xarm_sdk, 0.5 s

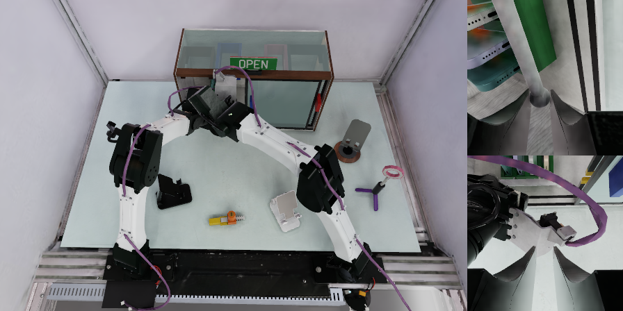R 423 56 185, 81 -3 -59, -4 -100 -1, 16. L 548 148 56, 64 -26 -72, -67 27 -69, 19. Camera -169 6 955, 51 2 -86, 2 -100 -2
right.set_servo_cartesian([423.4, 56.3, 184.9, -179.1, -53.9, -3.1])
right.set_gripper_position(159)
left.set_servo_cartesian([547.8, 148.3, 55.7, -136.0, -0.2, -112.1])
left.set_gripper_position(185)

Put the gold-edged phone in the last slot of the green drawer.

right.set_servo_cartesian([428.6, 2.6, 175.3, -177.3, -51.2, -5.7])
right.set_gripper_position(850)
left.set_servo_cartesian([549.5, 147.3, 57.9, -135.1, 0.1, -112.0])
left.set_gripper_position(389)
